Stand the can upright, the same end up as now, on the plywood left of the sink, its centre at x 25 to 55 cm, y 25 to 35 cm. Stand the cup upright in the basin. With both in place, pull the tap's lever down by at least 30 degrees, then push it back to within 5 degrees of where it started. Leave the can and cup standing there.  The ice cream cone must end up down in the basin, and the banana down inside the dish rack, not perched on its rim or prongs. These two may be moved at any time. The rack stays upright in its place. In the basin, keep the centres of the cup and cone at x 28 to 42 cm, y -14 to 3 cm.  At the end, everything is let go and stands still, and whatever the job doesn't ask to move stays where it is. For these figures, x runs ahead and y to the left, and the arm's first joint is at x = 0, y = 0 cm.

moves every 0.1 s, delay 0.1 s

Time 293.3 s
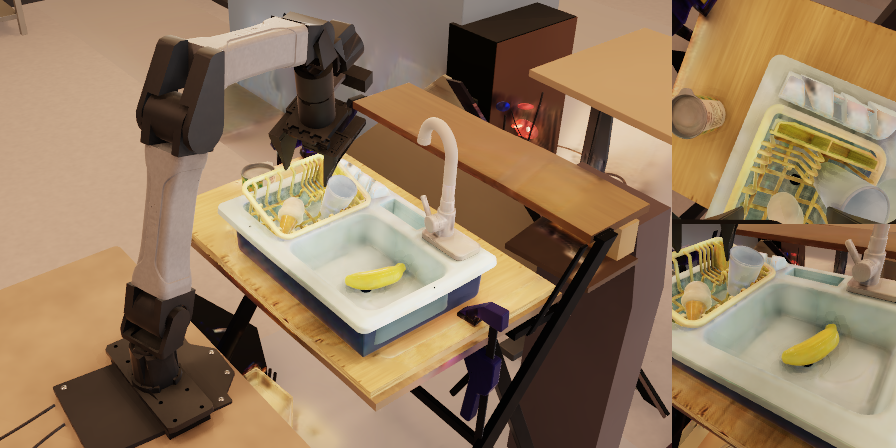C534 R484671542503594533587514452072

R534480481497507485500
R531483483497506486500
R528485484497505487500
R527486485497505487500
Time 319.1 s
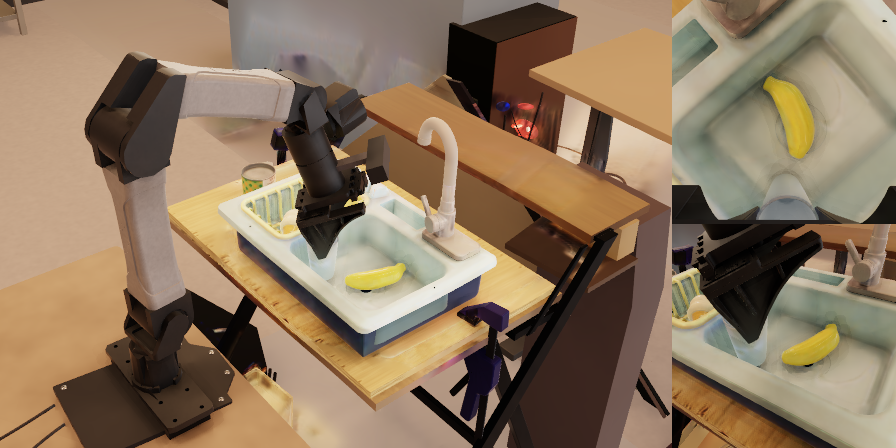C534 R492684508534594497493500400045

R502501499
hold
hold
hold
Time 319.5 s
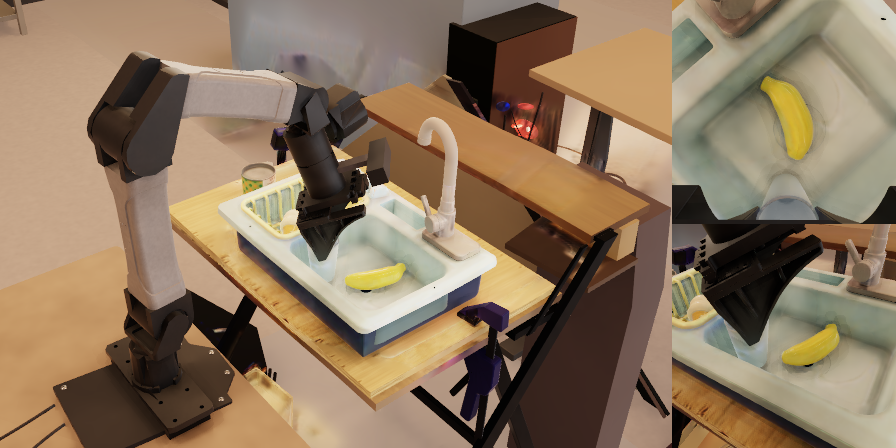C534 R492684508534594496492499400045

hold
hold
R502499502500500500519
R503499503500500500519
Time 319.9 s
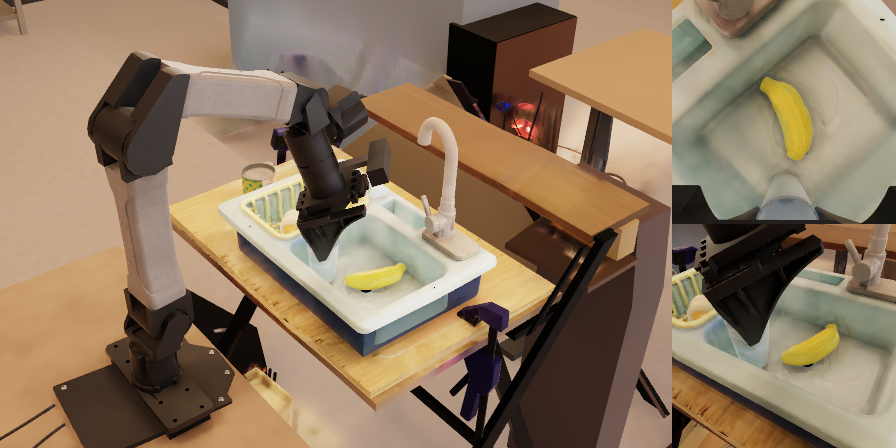C534 R492684508534594496492499400045

R504489504501500500519
R505478504
R504460506502498498500
R503449508503495498500
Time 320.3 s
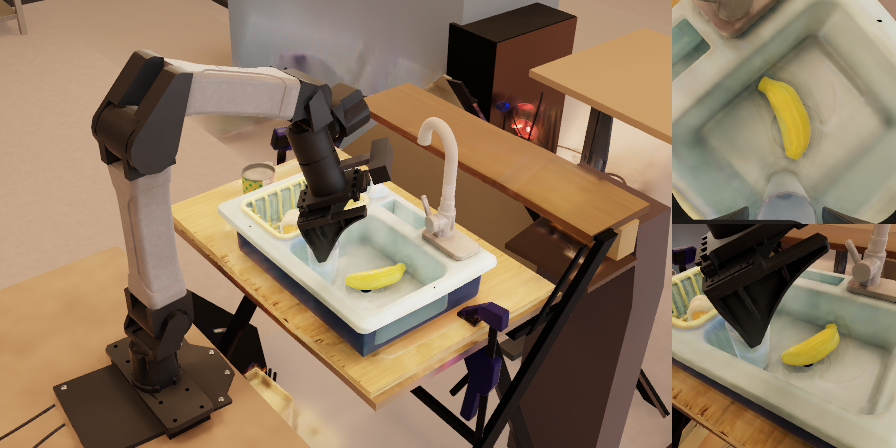C534 R493680508533594494491497400063

R496453515503482498500
R489462522503470498500
R479481524501459500496
R473492526502453501500
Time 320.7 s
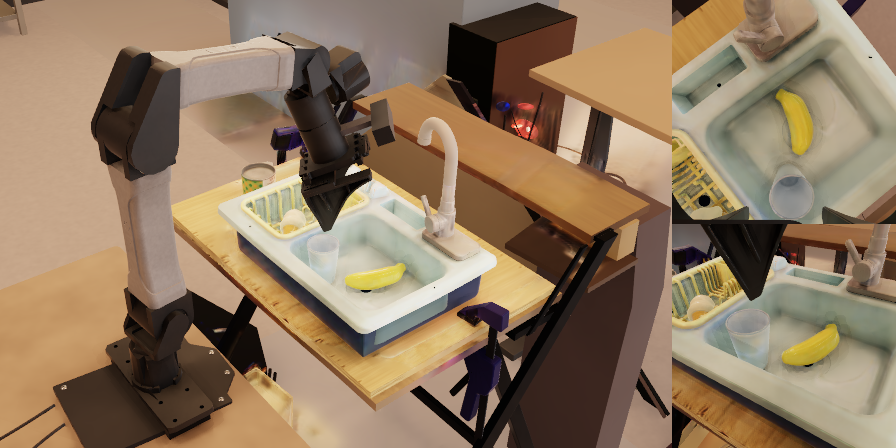C534 R492670512535594501510497401061

R473498527503450501500
R472502525502449501500
R470505524500448502496
R471507525500448502500
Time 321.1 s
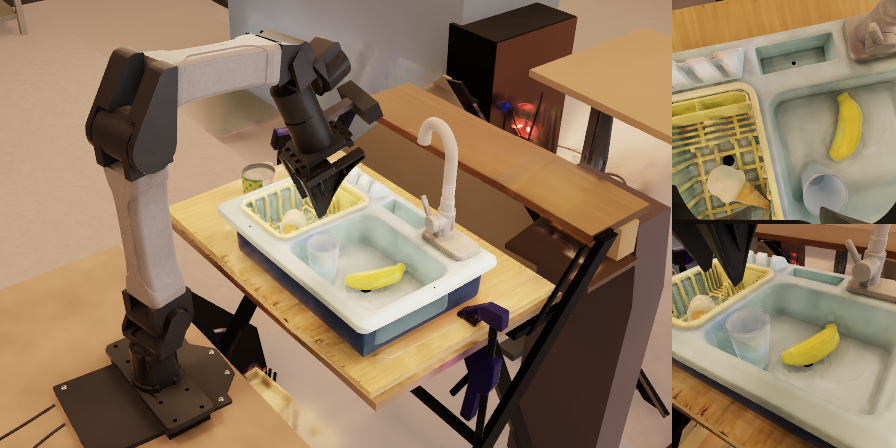C534 R486671521530594517553499415057

R473507525501449502500
R474509524500451502500
R478510520500459502500
R482511516499467503500
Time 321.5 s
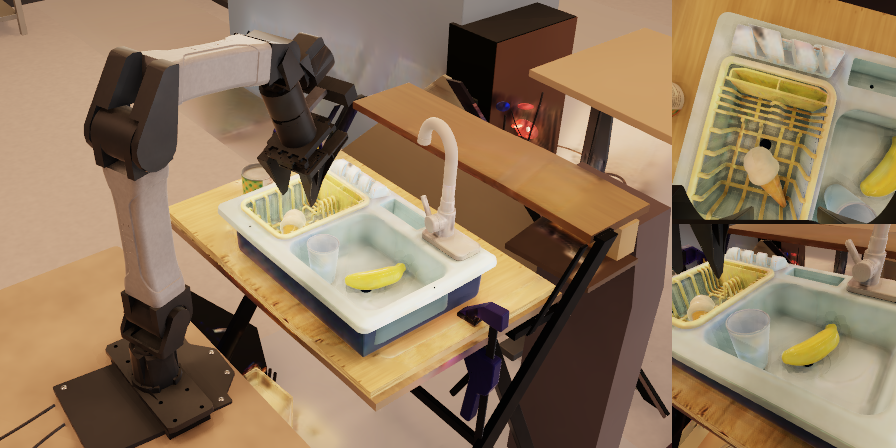C534 R480672528520593530584499446055

R487508510499478503500
R489505506500486502500
R491501505501490502500
R491500504501493502500
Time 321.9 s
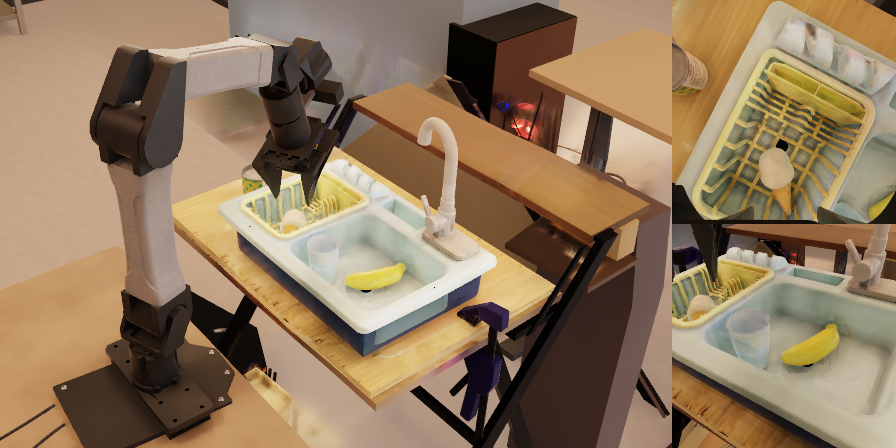C534 R479674530515594531591500458055

R492500504501494502500
R492500503501494501500
R493500503501495501500
R495500501501497501500
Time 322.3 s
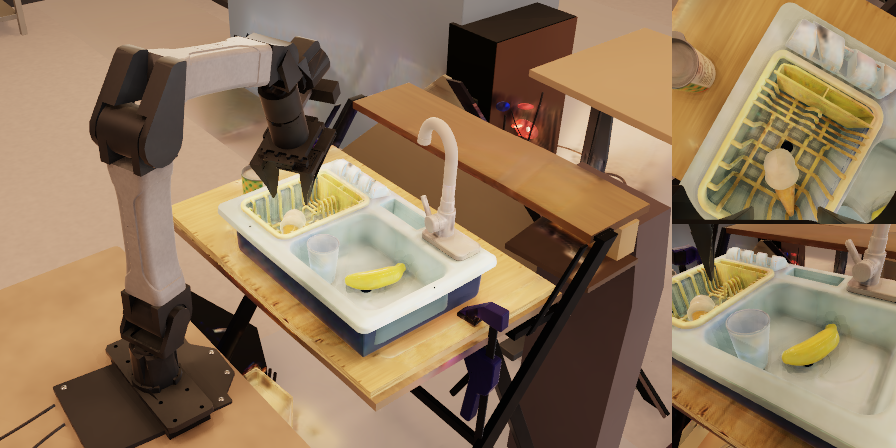C534 R477674531512594532593501462055

R497500500
hold
hold
hold
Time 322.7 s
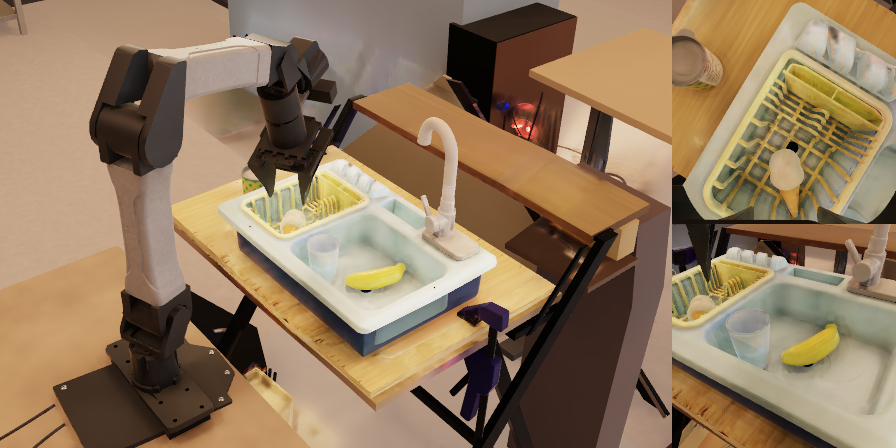C534 R477675531511594532593502464055

hold
hold
hold
hold
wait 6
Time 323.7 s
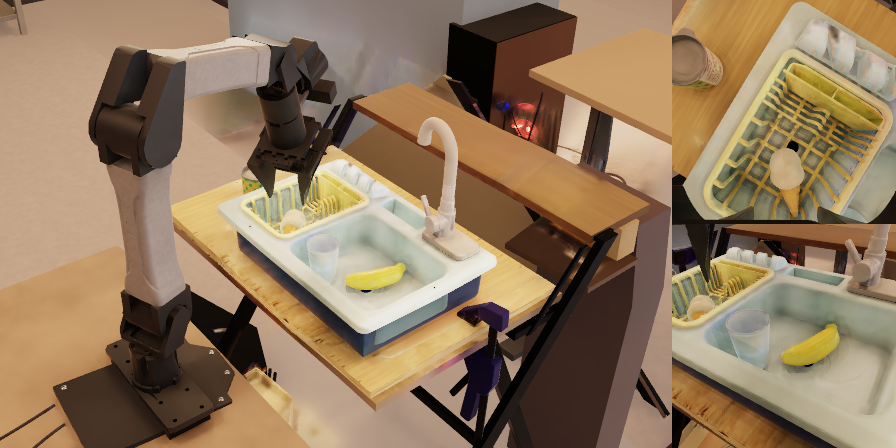C534 R477675531511594533593502464055

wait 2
R500506499500496500500
R500512498500492500500
R501520499499486500500
R502524502499481501500
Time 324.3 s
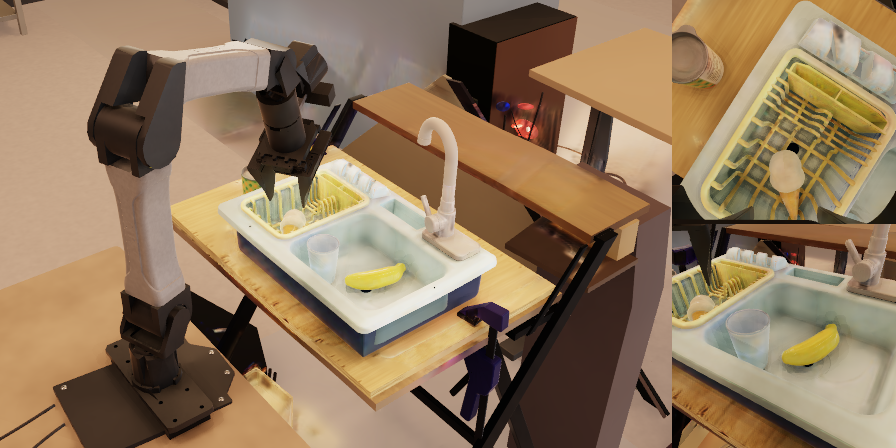C534 R477678531510594534595501469055

R503524504499484501500
R502526504498487501500
R502529502497493502500
R501531501496496503500
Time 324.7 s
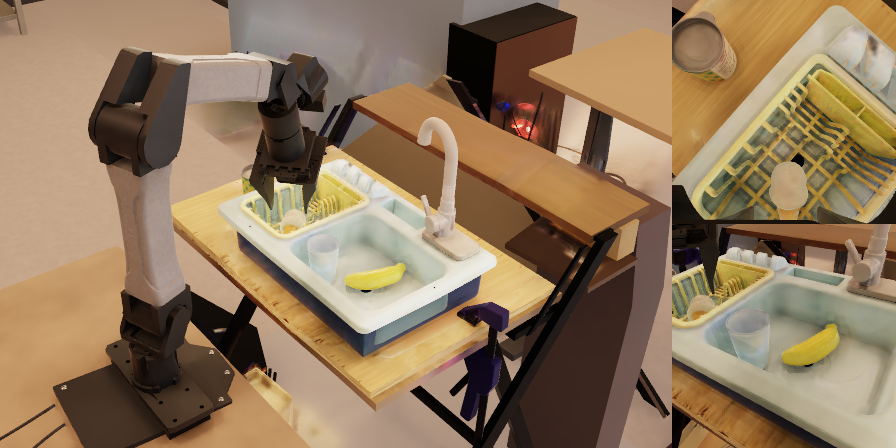C534 R477682533507592537598499482055

R501530502496498503500
R502528504496498503500
R502522502496499503500
R501516500497499503500
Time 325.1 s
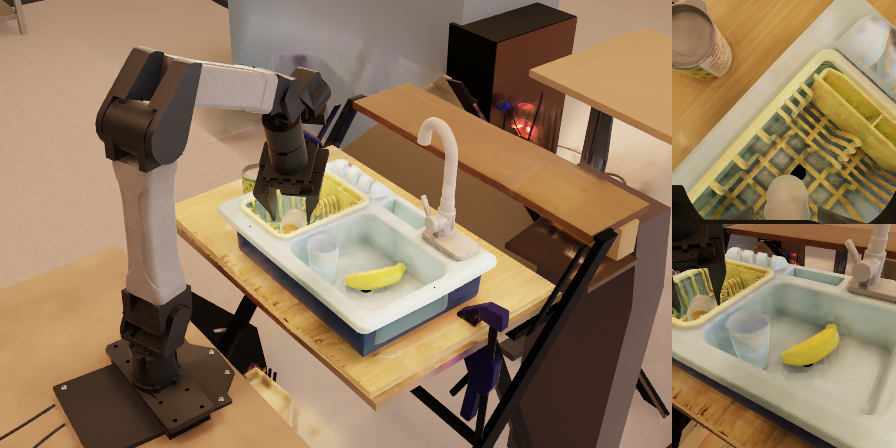C534 R478688534507593537599500483055

R500512498497499503500
R500511498497499503500
R500511498497499503500
R500511498497499502500
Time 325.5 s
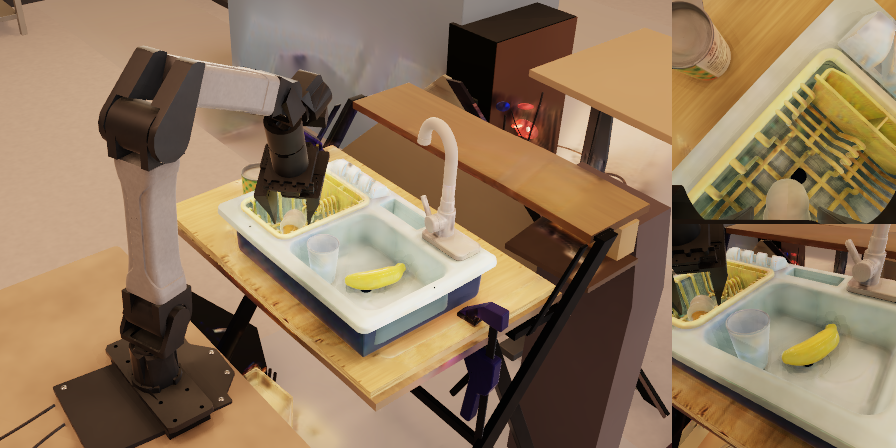C534 R478689534506593536599500483055

R500509499498499502500
R500505499
R500503499
R501501499
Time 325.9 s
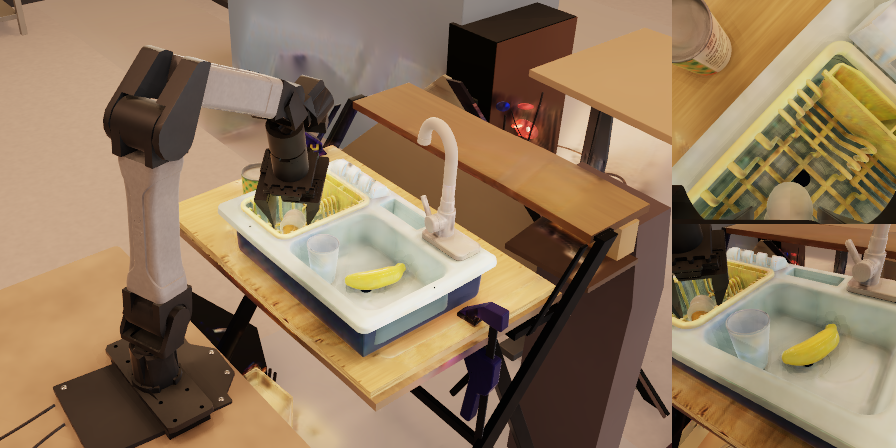C534 R477691534504594535599502485055

hold
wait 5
R500500501500500500460
R500500501500500500460
R500500501500500500460
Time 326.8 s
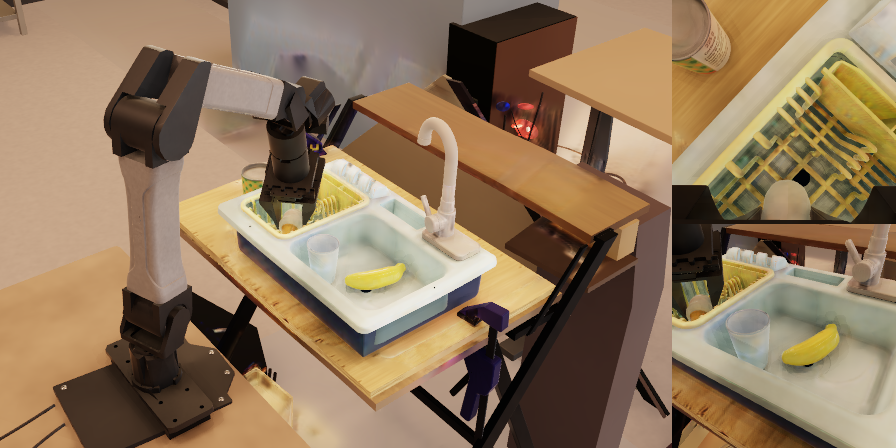C534 R477691534503594535599502485037

R501499500500500500464
R501499500500500500464
R501500500500500499464
R503491506
R506482511
R507460514
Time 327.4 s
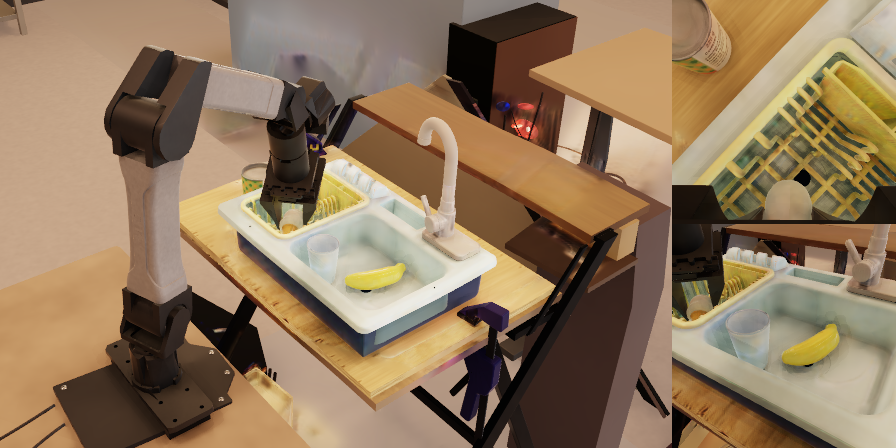C534 R477691534502595533599503485037

R508440516502500498490
R513429510504507496490
R517430502504514495490
R521454481501527495490
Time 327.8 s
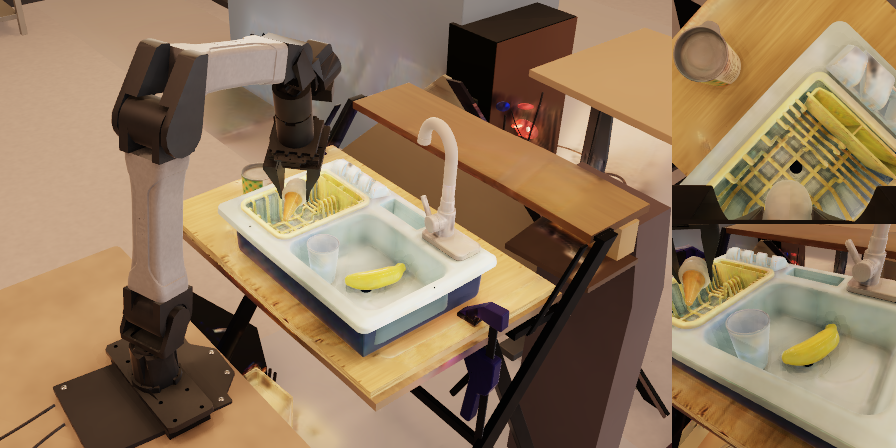C534 R479672536502595532598504482037

R527475466499538495490
R529486455497545495490
R528487451496547494490
R526488451496548494490
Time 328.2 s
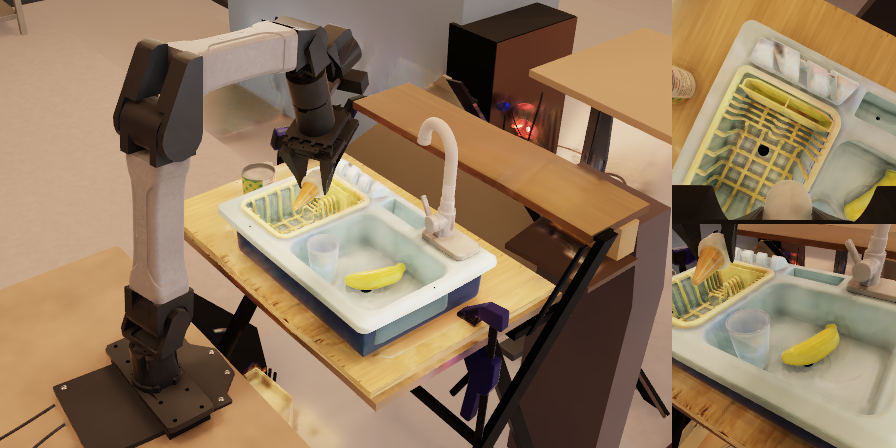C534 R490669526516595525584500446037

R526489451496548494490
R525490450496549494490
R525490450496549494490
R525490451496549493490
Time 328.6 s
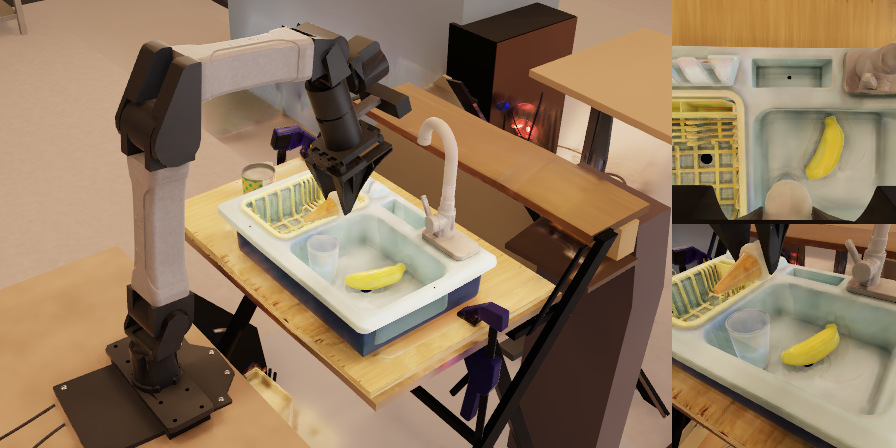C534 R499669511527596508550493414037

R526489453497549493490
R526489455496548492490
R528489456496548492490
R526499463497543492490
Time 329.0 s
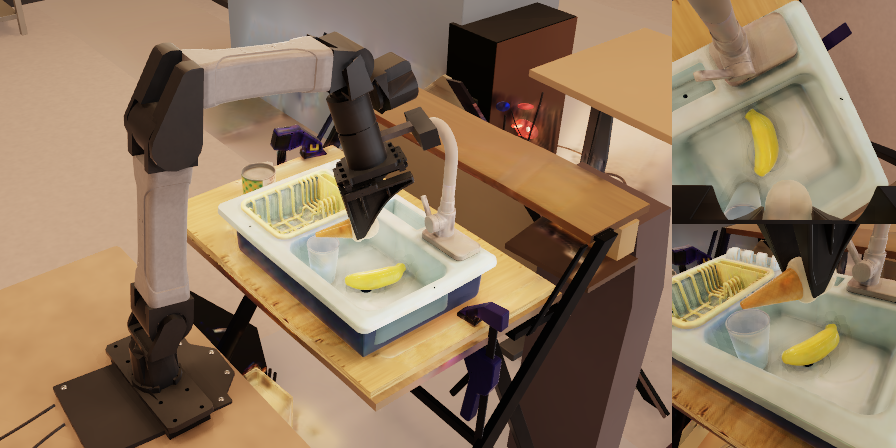C534 R507668495528595488504487401037

R523509468497538492490
R513523480498525493490
R505537489498515495490
R496545492498508499490
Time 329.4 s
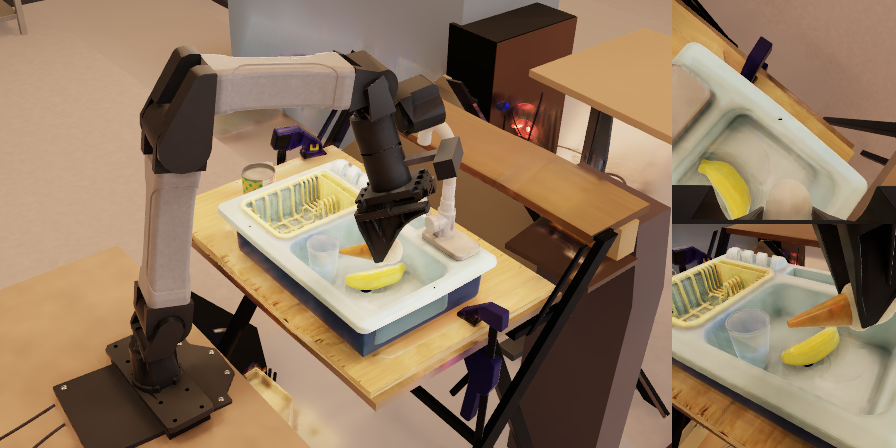C534 R513676488529593479475486404037

R495544494498506499490
R497534495498504499490
R496526494498504500490
R498519496498503499490
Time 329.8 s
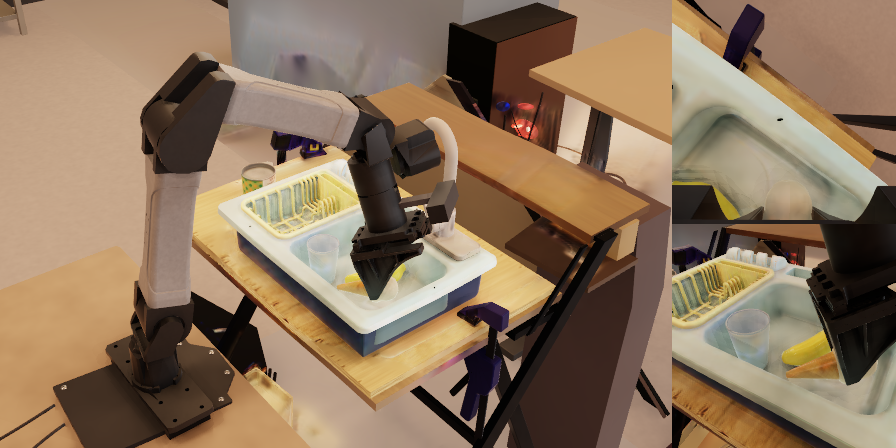C534 R512690487528593478473485405037

R499516497498503499490
R499509497498503499490
R499504497498503499490
R500501497498503499490
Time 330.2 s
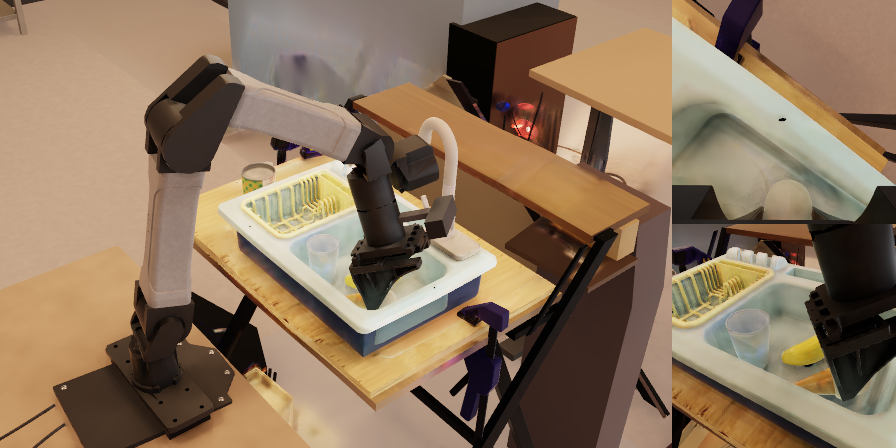C534 R512694487528593477473485405037

R501500498499502498490
R501500498499502498490
R500500498
R499499498
R499499498
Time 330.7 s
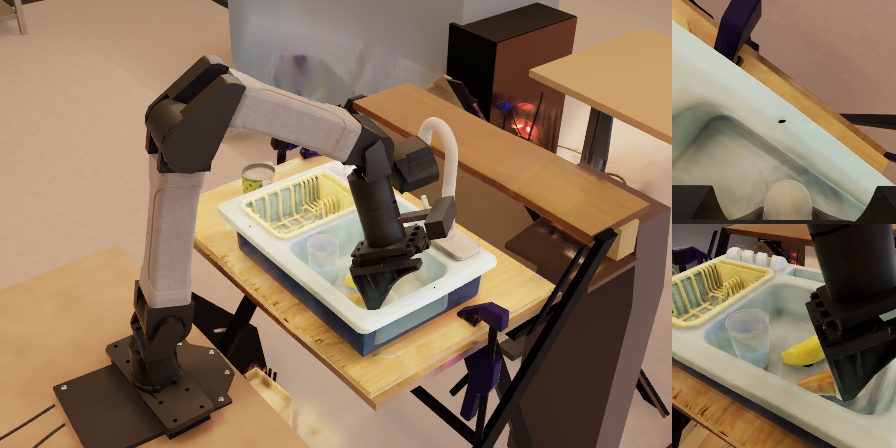C534 R512694487528593477471485405037

R499499498
R499499498
R501499499499500500516
R502499500499500500516
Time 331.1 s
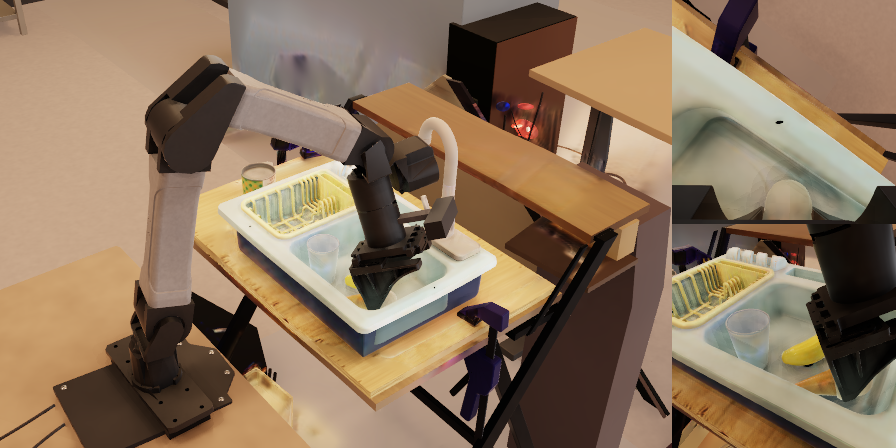C534 R512694487529593476470485406037

R503490502499500500515
R504481505
R507469507
R515459511503500496500
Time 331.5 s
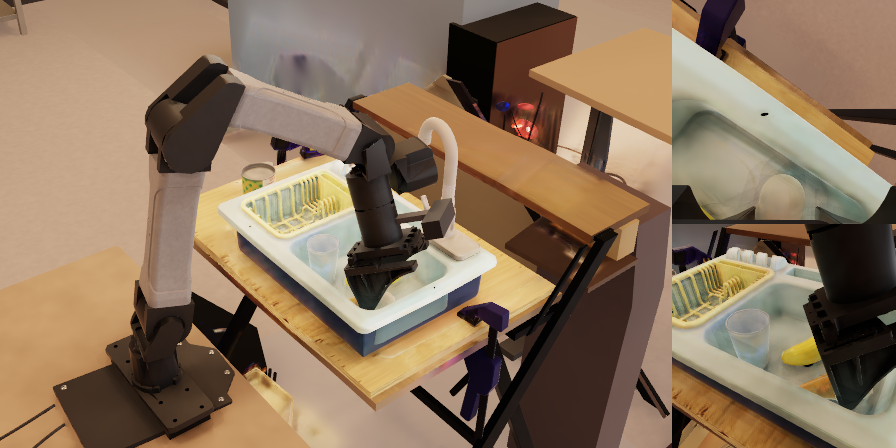C534 R510691485525593473470480407051

R514445512504497495500
R511434513505494495500
R506435520508482490500
R500441528511470486500
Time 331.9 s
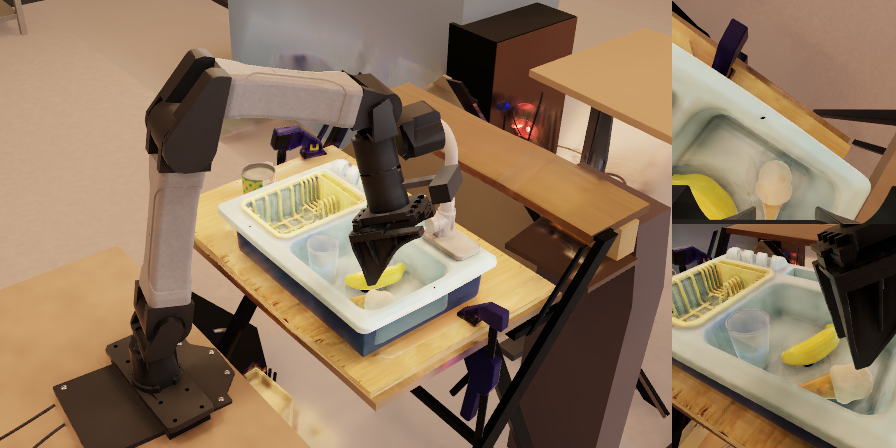C534 R513675486528592474472482406051

R487458531513460486507
R479473531513455486507
R473505527509458491505
R475529527506461495500
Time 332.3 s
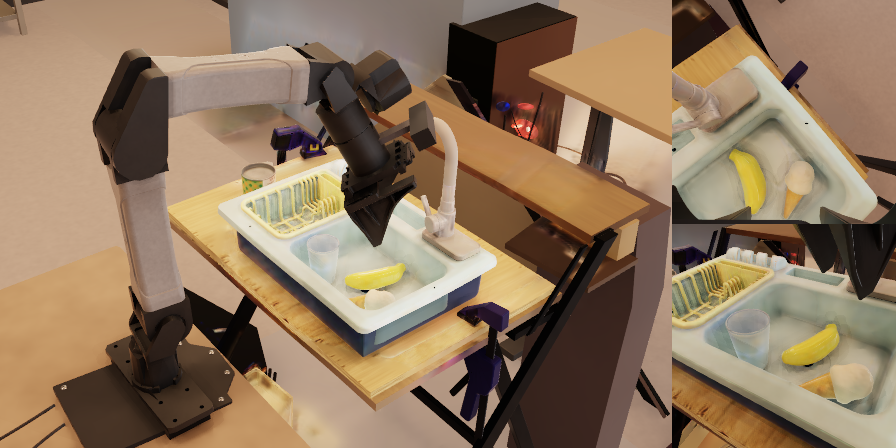C534 R510666495552585500505497400059

R482536523503472500500
R489531518502481502500
R495512514502488500500
R497501511502491500500
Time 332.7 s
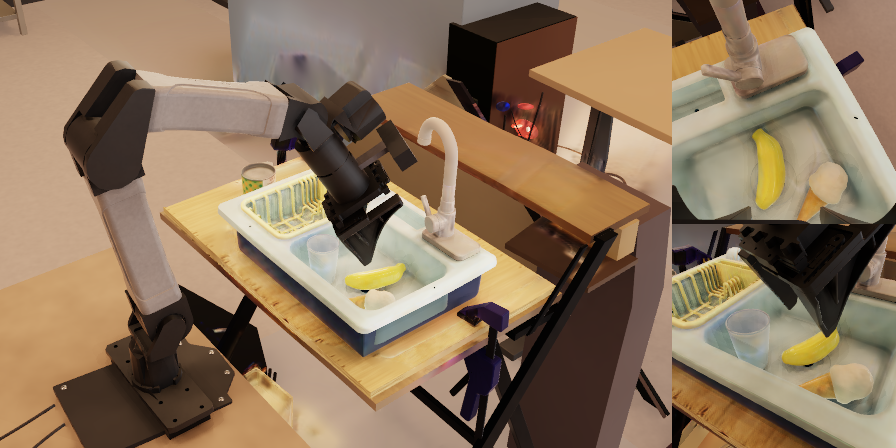C534 R506678499552585511523498403059

R497497510502493500500
R498496509503494500500
R498496509503494500500
R498496508502494500500
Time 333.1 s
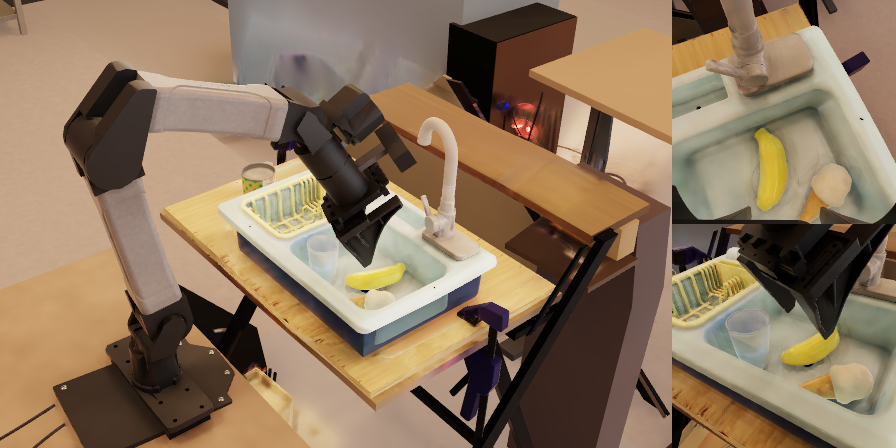C534 R506678499551585512525498403059

R498496507502495500500
R499496505502497500500
R501496503
R501496502
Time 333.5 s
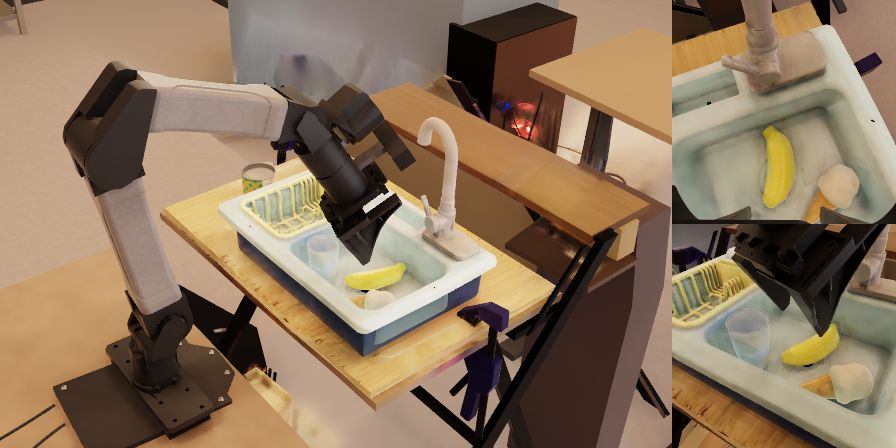C534 R505679501550585515529500404059

R502496501
R502496500
R502496500
R502496500
R502496500
R502497500
R502496500
R502497501
R502497501
R502497500
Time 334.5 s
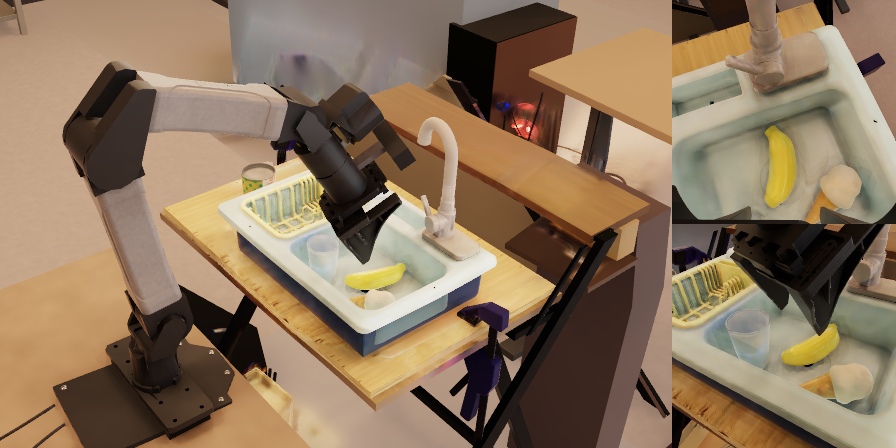C534 R505678501550585516530500404059

R501498500
hold
hold
hold
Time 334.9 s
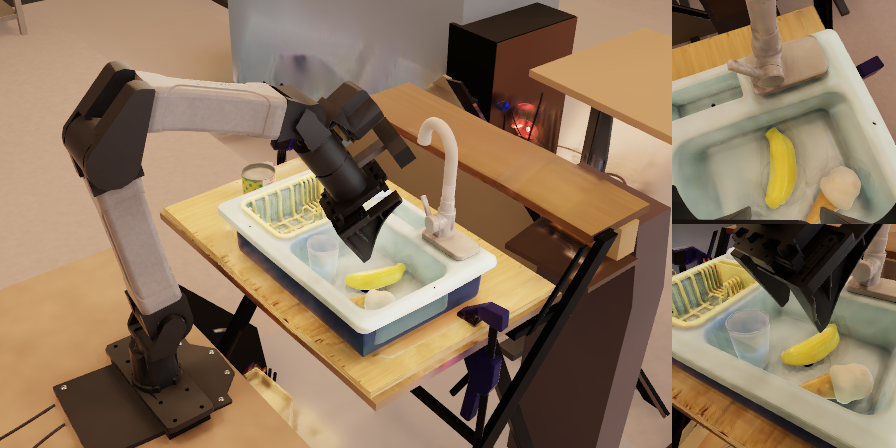C534 R506678501550585516530500404059

hold
R502507501499499502500
R504514501499499504500
R511524504498498506500
R516535506496497509500
R515537504496497510500
R511534502496498508500
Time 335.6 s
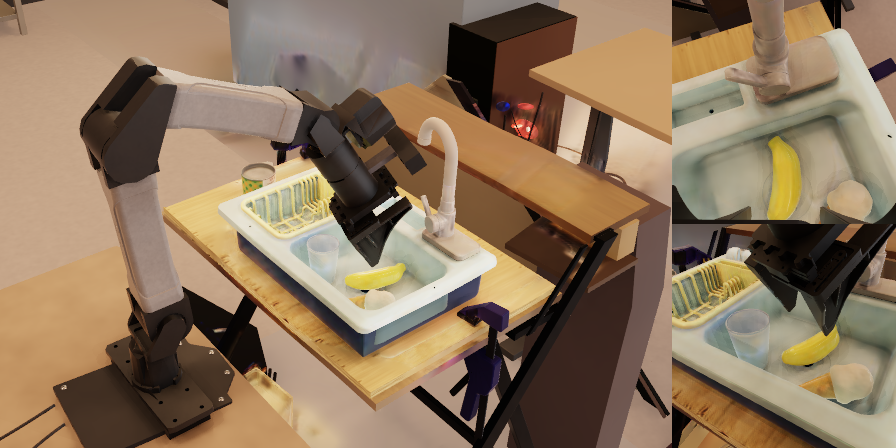C534 R510684504545588515531501405059

R508527501498498505500
R507525501499498503500
R506526500498499503500
R504530499497499505500
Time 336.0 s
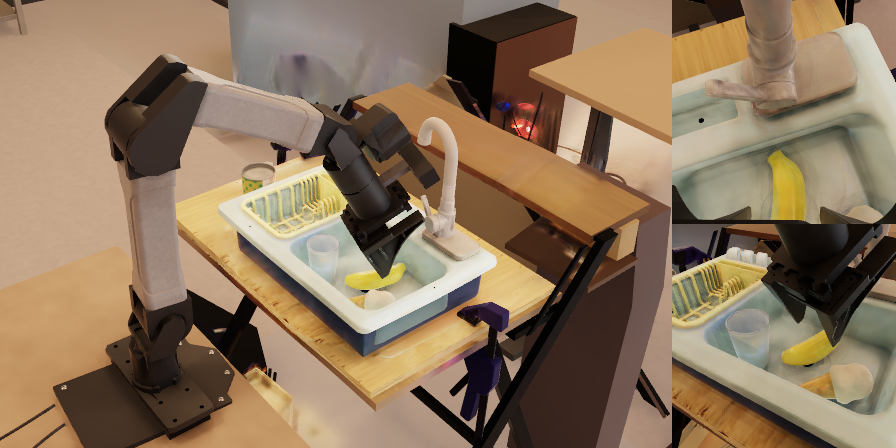C534 R514688506546587517532501405059

R500528496497499506500
R497523495497499506500
R496517494497500505500
R496516494497500504500
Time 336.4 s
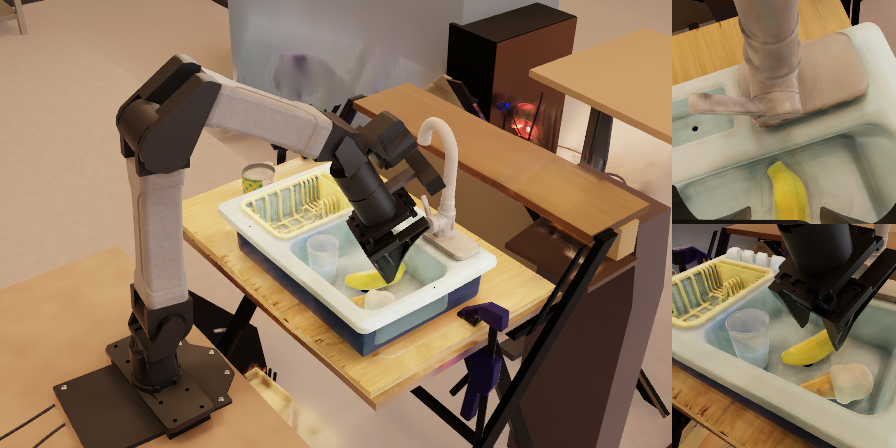C534 R515691506545588517532501405059

R496516495497500504500
R495517494497500504500
R495515495497500504500
R495512495498500503500
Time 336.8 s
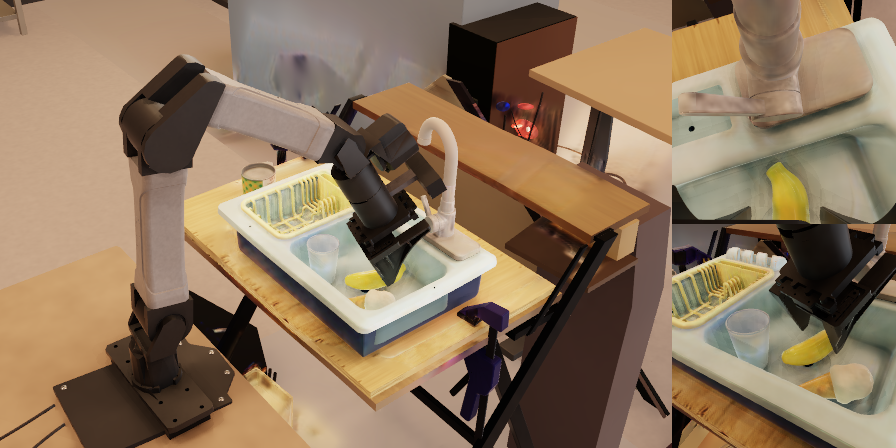C534 R515693506544589516532501405059

R495509496498500503500
R496506496
R498503498
R498502498
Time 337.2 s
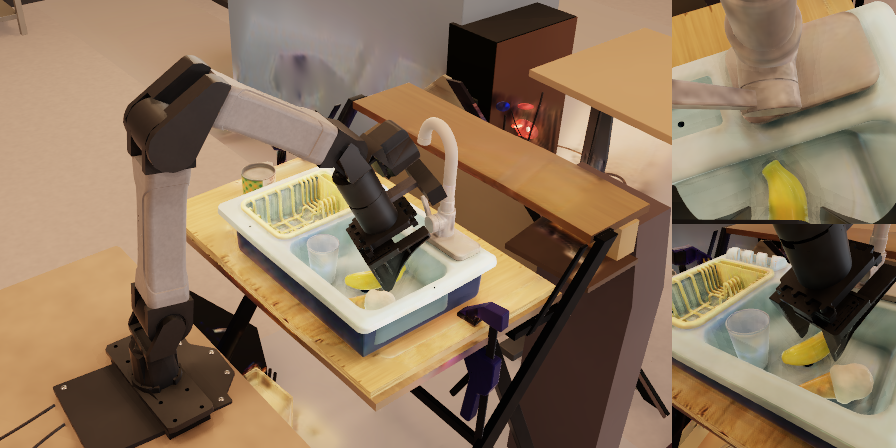C534 R514695505542590515532500405059

R498501499
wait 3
R499500500500500500460
R499500500500500500460
R499500500500500500460
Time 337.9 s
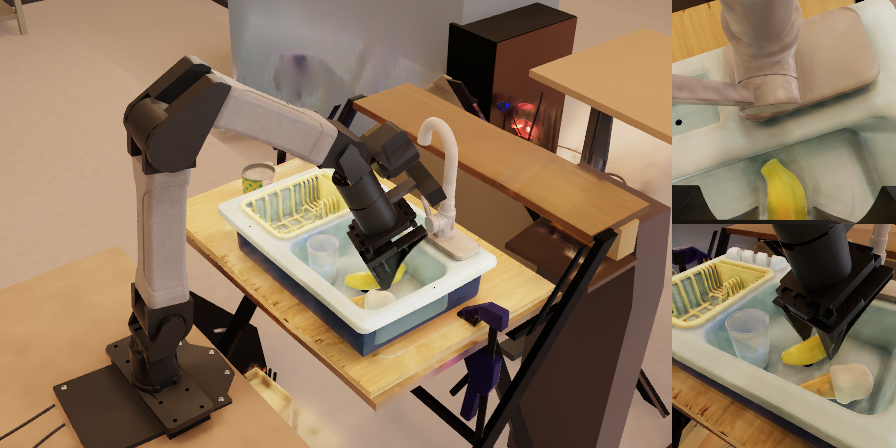C534 R514695505541590515533501405029

R500500500500500500472
R500500500500500500473
R500500500500500500474
R503491499500500500474
R506481498
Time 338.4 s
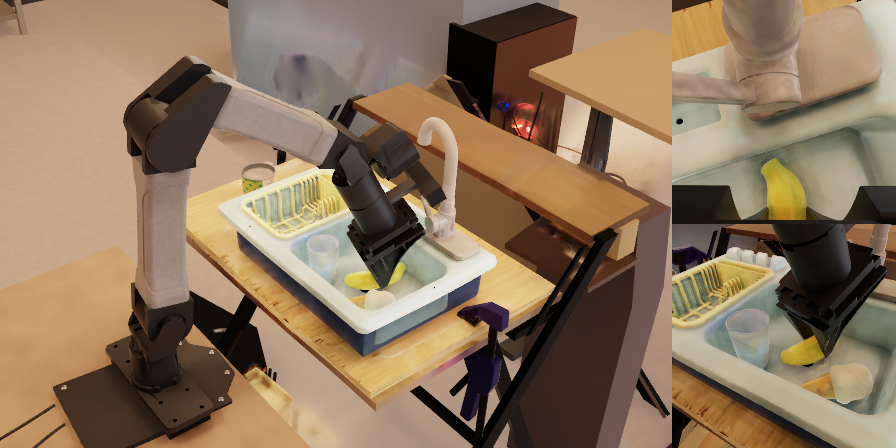C534 R513695505541590515533501405027

R506459496
R511437498502500496490
R516415502505499491490
R515402502506499489490
